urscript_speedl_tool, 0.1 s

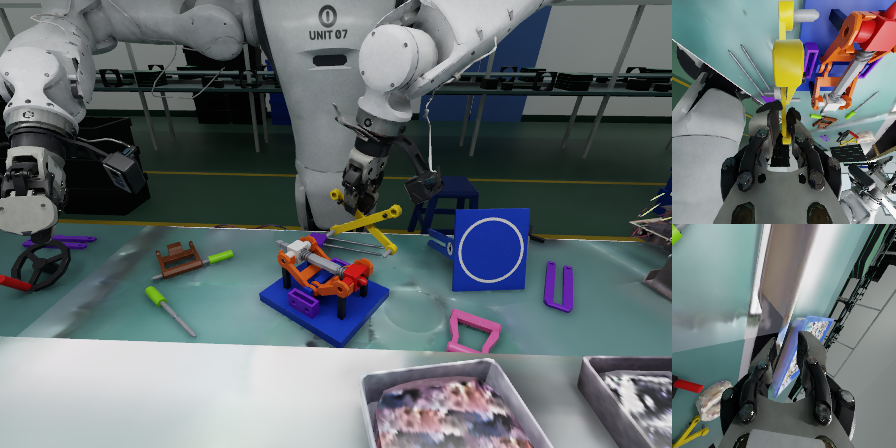R -389 212 355, 27 63 -73, 31 -77 -56, 27. L 32 253 518, -22 97 13, -57 -2 -82, 6. Camera 394, 0 49 87, 100 0 0

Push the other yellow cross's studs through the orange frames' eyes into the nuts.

speedl(in_tool([-0.134, -0.051, -0.037, -0.17, -0.34, 0.70]), a=5) # right
rq_move(197) # right
speedl(in_tool([-0.021, 0.113, 0.021, 0.06, 0.05, 0.06]), a=5) # left
rq_move(255) # left
